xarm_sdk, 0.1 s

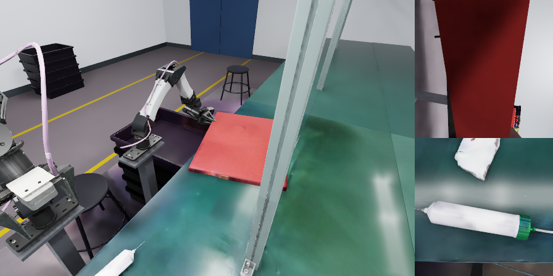R 276 -271 304, 46 1 -89, 1 -100 -1, 90. L 162 631 12, 98 0 -21, 21 6 98, 17. Camera 673 -362 678, -40 72 -57, 87 49 1
right.set_servo_cartesian([275.5, -271.0, 303.7, -179.7, -27.2, 0.3])
right.set_gripper_position(850)
left.set_servo_cartesian([161.8, 630.9, 11.6, 102.1, 3.3, 90.8])
left.set_gripper_position(157)

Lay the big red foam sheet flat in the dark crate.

right.set_servo_cartesian([275.6, -271.0, 303.7, -179.7, -27.2, 0.3])
left.set_servo_cartesian([164.7, 631.8, 10.4, 102.1, 3.4, 90.7])
left.set_gripper_position(0)
